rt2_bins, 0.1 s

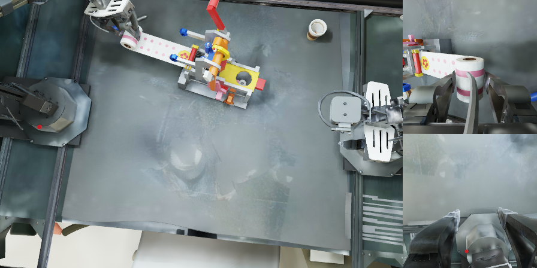R -33 -281 245, -1 26 -97, 100 -1 -1, 48. L 208 248 124, -21 -50 -84, 21 82 -54, 39. Camera -196 22 919, 19 1 -98, 9 -100 1

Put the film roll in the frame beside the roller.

0 128 128 128 128 128 128 44 128 127 128 128 128 128 255
